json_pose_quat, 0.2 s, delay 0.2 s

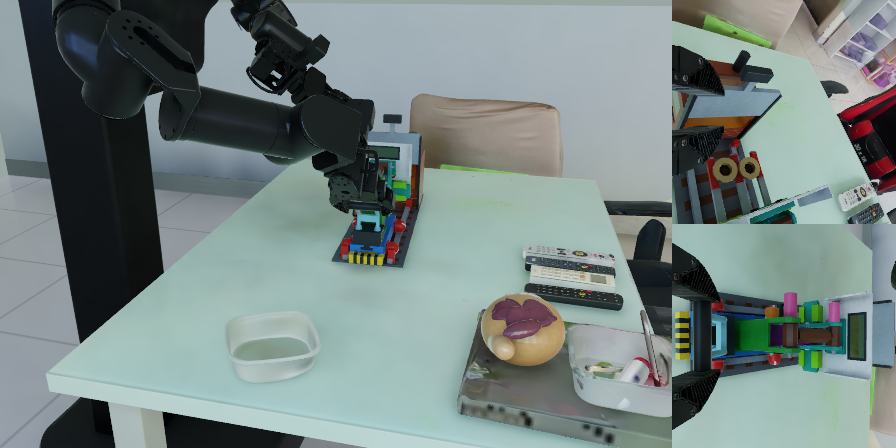R 383 -11 138, -4 77 -64, 100 6 0, 64. L 280 292 238, 71 39 -59, 4 -85 -52, 29. Camera 648 -1114 556, -26 89 -37, 96 28 0
{"right": {"position": [0.383, -0.011, 0.138], "rotation": [0.309, -0.622, -0.658, -0.291], "gripper": 0.064}, "left": {"position": [0.280, 0.292, 0.238], "rotation": [0.256, -0.887, 0.088, -0.374], "gripper": 0.029}}

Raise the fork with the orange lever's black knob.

{"right": {"position": [0.383, -0.010, 0.139], "rotation": [0.308, -0.623, -0.658, -0.291], "gripper": 0.023}, "left": {"position": [0.266, 0.283, 0.172], "rotation": [0.295, -0.871, 0.105, -0.379], "gripper": 0.028}}
